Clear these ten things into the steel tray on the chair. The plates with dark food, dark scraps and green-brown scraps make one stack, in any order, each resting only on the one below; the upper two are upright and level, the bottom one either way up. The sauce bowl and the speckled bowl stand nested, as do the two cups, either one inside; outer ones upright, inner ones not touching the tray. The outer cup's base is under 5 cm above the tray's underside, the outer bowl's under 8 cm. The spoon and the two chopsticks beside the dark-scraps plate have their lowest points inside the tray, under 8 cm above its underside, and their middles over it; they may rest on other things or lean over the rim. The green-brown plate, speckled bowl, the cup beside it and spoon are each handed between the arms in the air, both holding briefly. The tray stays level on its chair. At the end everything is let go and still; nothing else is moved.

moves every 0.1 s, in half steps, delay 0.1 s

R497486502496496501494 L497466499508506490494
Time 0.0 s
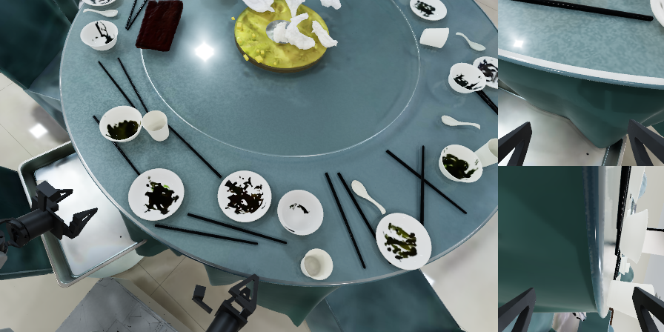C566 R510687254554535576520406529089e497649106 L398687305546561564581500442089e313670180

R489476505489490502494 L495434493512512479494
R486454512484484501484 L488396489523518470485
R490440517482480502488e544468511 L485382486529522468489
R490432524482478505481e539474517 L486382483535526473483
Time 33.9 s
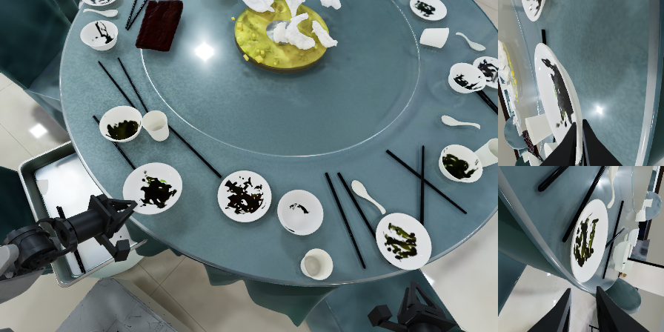C566 R600669251525550583515413548023e534600120 L439666298557560556460580456005e324683217

L499492503
hold
hold
hold
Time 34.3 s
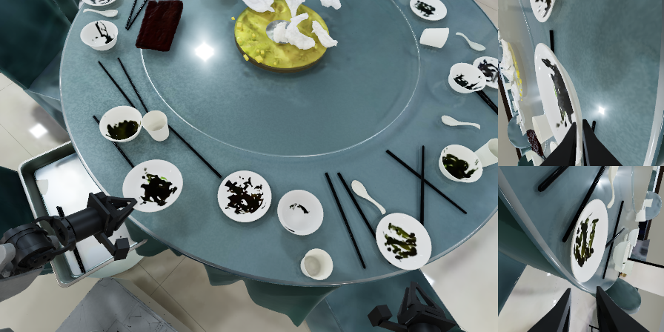C566 R600669251525550583515413548023e534600120 L439666298558559556460580456005e325683218

hold
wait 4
R502512511494500502500 L484496511503490498495
R505524521489498502500 L464492522507478495495
R508536543488498504500 L433498536513458491495
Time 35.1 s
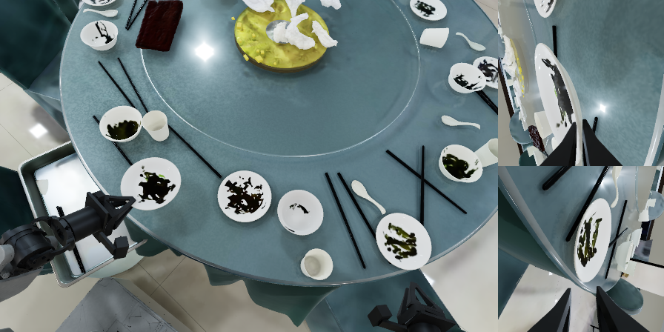C566 R601672251525554580515416552023e534602122 L436664301555556563465583457005e324683214

R508542560488496504500 L408512546515444487495
R507534566495496503500 L387526541514442488495
R504522563 L378536531512446492495
R507512546 L368540523513452498495
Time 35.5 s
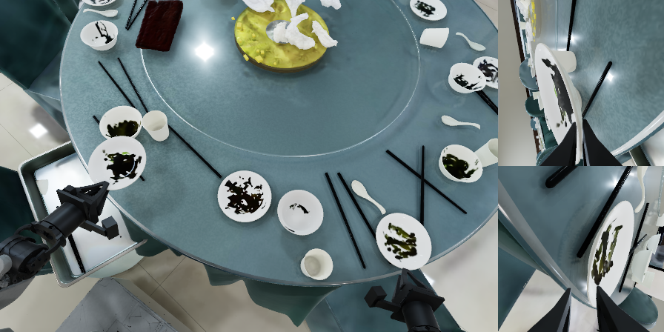C566 R602680261522559578516419556023e536608131 L415665311529541586490591460005e320679200

R507504534 L363542516511456502495
R505498521500500500477 L360546509507462507495e510458384
R501496509500500500477 L358546505507464507495e527458380
R502496503500500500489 L357560504505462507495e534460391
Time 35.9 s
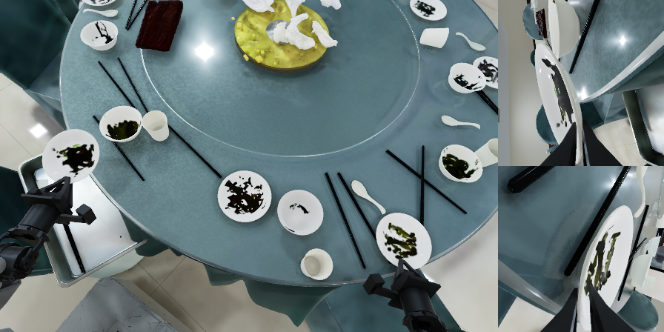C566 R604680265523559578516419556005e536611136 L389670316504532595498595468005e316673184

R501496504500500500495 L355580500499462506495
R501496504500500500495 L389612504489468502495
R501496504500500500495 L413622511487472502495e546502478
R501484504 L451632517483478497495e562518499
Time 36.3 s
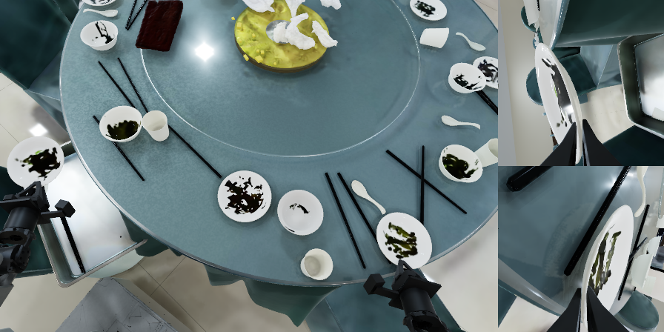C566 R604680265523559578516419556005e537611136 L363689318480534592502594465005e322669173

R499474503 L481644515479482490495
R502458499 L507652517476488490495
R499444503 L512648521476490490495
R508434497 L509640523479492490495
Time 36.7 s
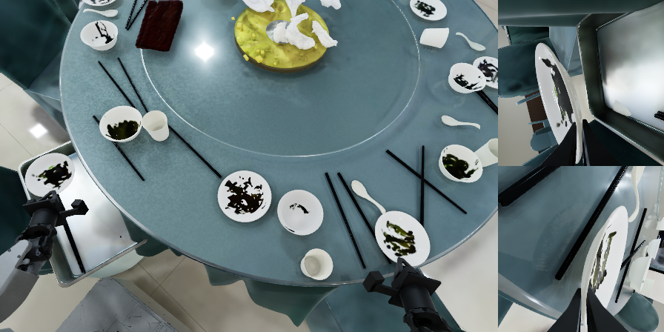C566 R601677266521561576517421559005e537609135 L360719321473550583512587452005e333674177

R513424498 L511638519480492492495
R512446499 L512626511487496495495e526522545
R508472502 L509614506492498496495e517518539
R504492499 L502588503
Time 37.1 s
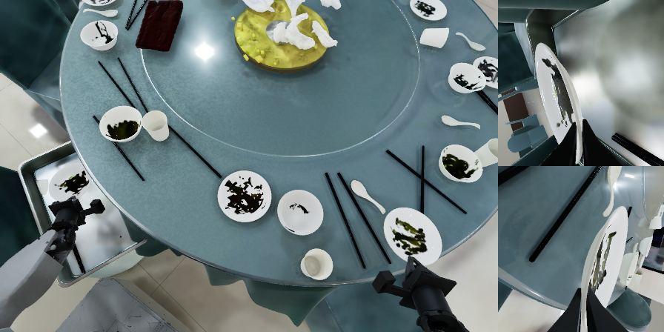C566 R603667266522560577516420557005e537606133 L362744323473558577518581445005e339678184

R502496499 L503570501
R503492501 L501544502
R503490501 L504532502e494506516
R503492501 L504518499e489504512
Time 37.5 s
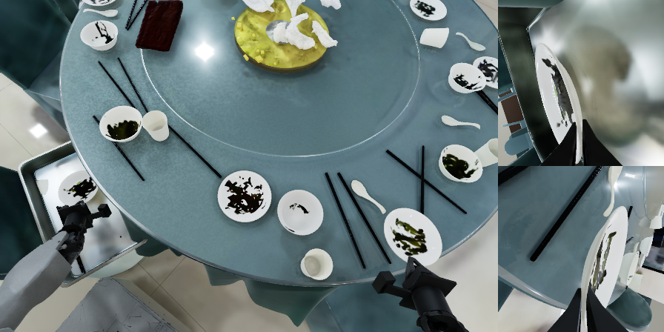C566 R603668265522560577516420558005e537606133 L361754323472559576518581444005e341680188

R503494501 L502510499
R503498498
hold
hold
hold
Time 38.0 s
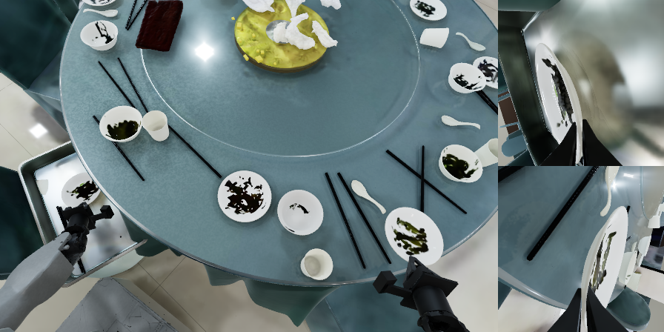C566 R603667265522559577516420557005e537606133 L362755323473559576518580443005e340680189

hold
hold
hold
R480490514500494500496 L500500500500500500514
R462482526499488503496 L499500498500500500512
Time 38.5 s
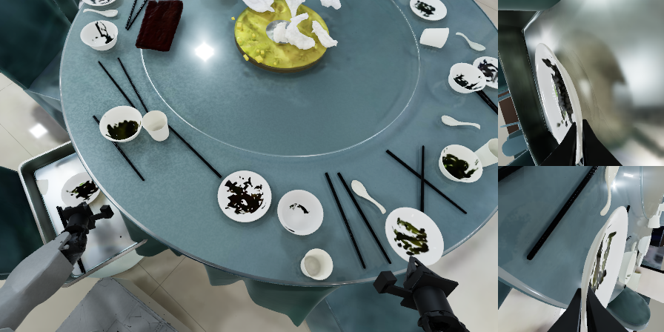C566 R603667266522559577516420557005e537606133 L362755323473559576518581444006e340680189

R427472553497478507496 L500500500500500500510
R400466574496470508496
R383464588498464508496 L506492484
R370468597500460510496 L511480470
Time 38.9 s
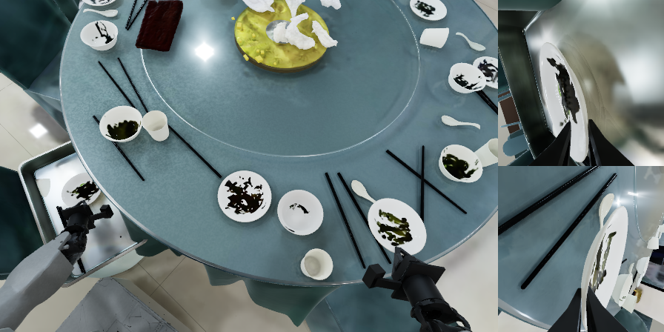C566 R588662275506563578509422562005e538606137 L362754323473559576518581444016e339679187

R366478587498460508496 L515454455e476482461
R368484576497462507496 L519442439e468476449
R364488564499462506496 L523422445499508498500
R361494559499462503496e498532547 L520408462501514497500
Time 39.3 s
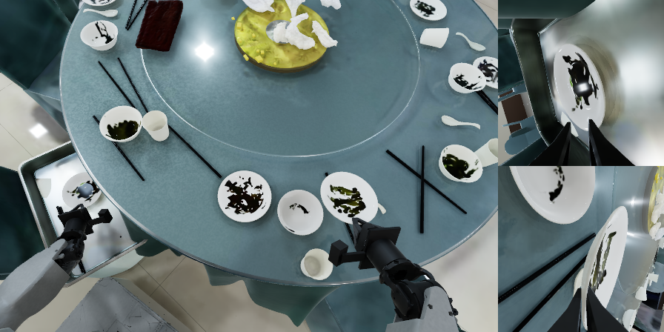C566 R563659289482564575497424564005e539609146 L368742314476559577517581444016e334676181

R355498551499460503496e496536547 L523394477502522496500
R350506547501460504496 L532392483501530494500
R345524536498458501496 L541386486503538493500e428472484
R348518534500460500496 L547384484503542493500e432472489
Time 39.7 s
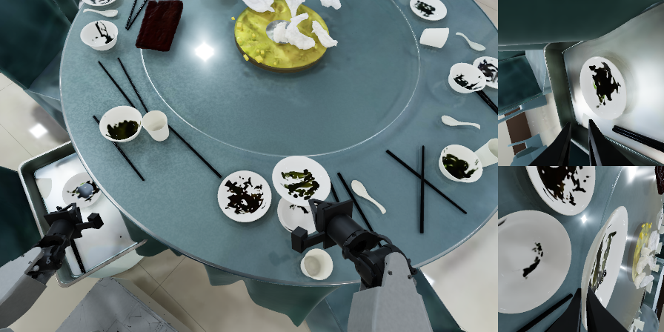C566 R536658298463564568480423561005e539614154 L374719312494558582509582443016e321671177

R349512531502460499496 L551378482503542491500
R351506530504462499496 L557376480503544491500
R350506525506462501496 L561372482505544494500
R348506522506462501496 L566376479505542497500
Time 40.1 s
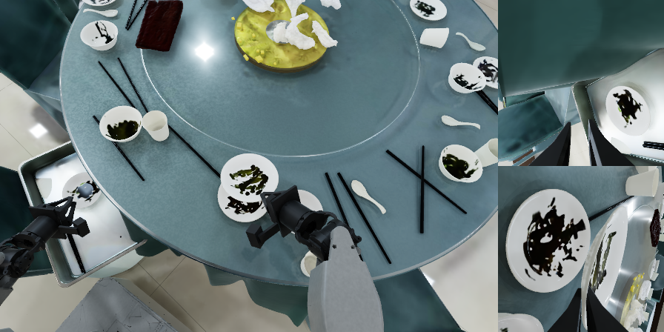C566 R508661303447563557465423553005e537619163 L385694309521555581497583445016e308667180

R347508518507464503496 L577384471506538501506
R346508516508466504496e477542555 L585386468509534503506
R345510512508466504496 L584394457511528505505e482518573
R342516507508466504496 L579398446510524508500e494522569
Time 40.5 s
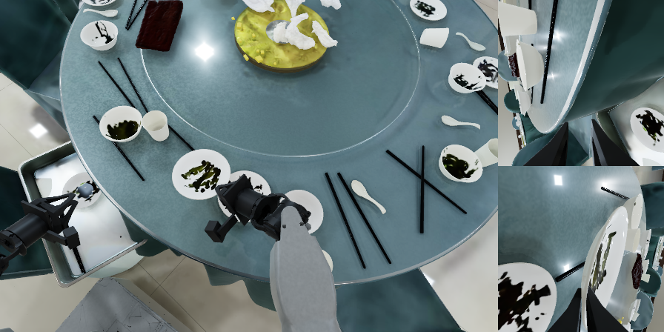C566 R481661307435560548455420539005e534626173 L401672302539552576482585451021e300668190

R343516501509468506496 L554424441505518507500
R344514498510470508496 L530444445503514505500
R360510497510472508496 L522480468501508504500
R373508495507476507496e475522549 L526504492498506504500
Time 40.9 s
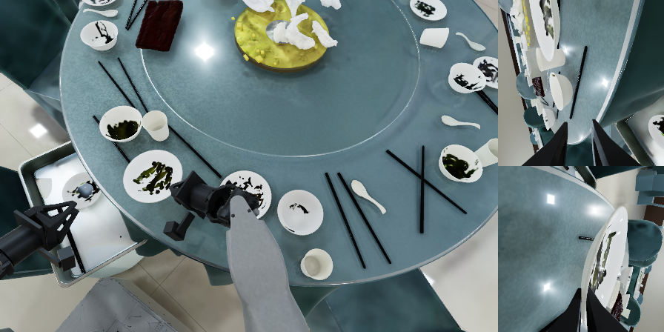C566 R454664307425554538451416524005e529633182 L410659291544550574474587457022e300671198

R410506496505484507496e486506536 L520516508
R444502497504490502496 L516508516
R467492505506494501496 L507508507
R469492504506494501496 L503508501
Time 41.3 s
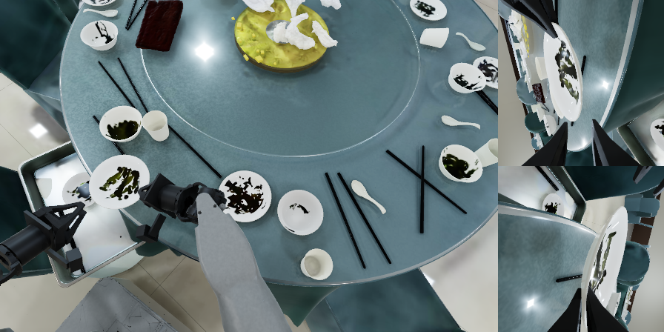C566 R441666306420551533452414518005e526635188 L413661293545551574472586458022e302672200

R476498500e501490516 L501506497
R482500498e504490512 L502506496
R492498498 L502506496
R497494502 L501506497
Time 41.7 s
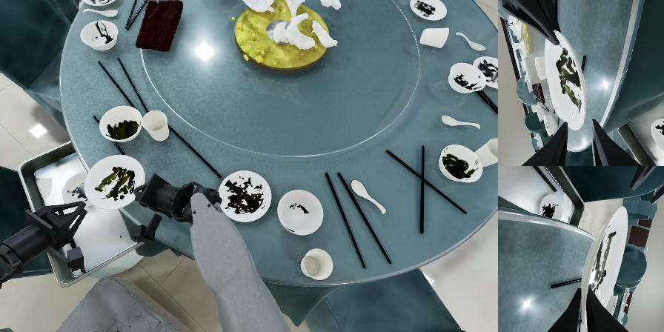C566 R438666306420550532452414516005e526634189 L413661294545551574472586458022e302673201

R496496501 L501504497
R496498501
R494498499
R494498499
R494500499
hold
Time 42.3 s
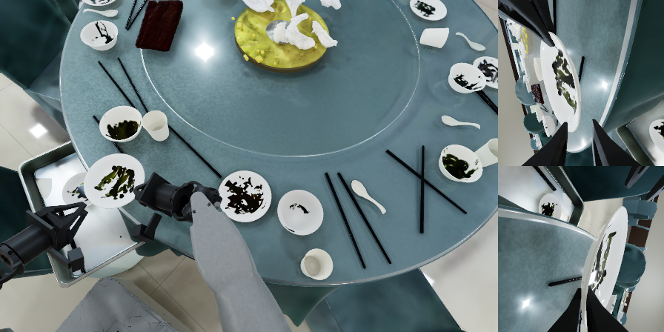C566 R438666306420550532452414516005e526634189 L413661293545551573472586457022e302673200

hold
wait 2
L505504507
L509508513500502500500
L514512524
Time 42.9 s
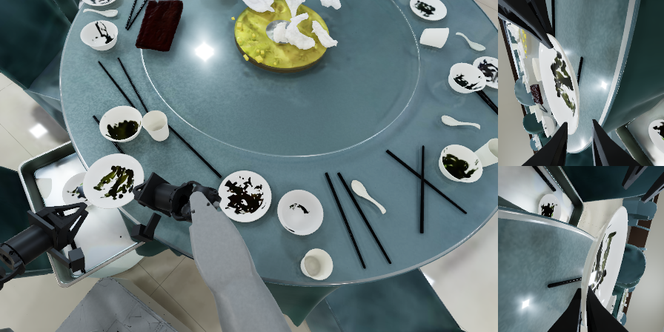C566 R438666306420550532452414516005e526634189 L414663293545553572471585456022e303673201

L517510532503502501500
L516510527
L513508523
L507504514500500500477
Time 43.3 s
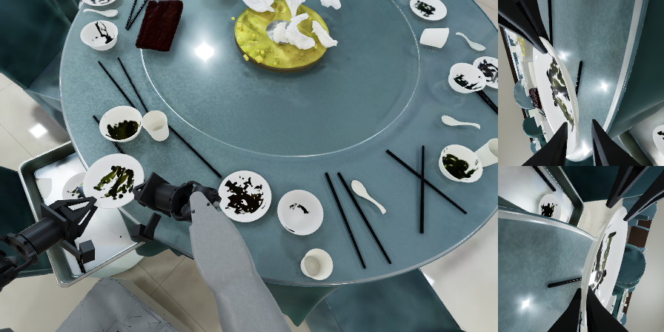C566 R438666306420550532452414516005e526634189 L417666298546552572470585457022e305675204

L503498508501500502477
L501498502500500500490
L500498500500500500494
L498498501500500500494
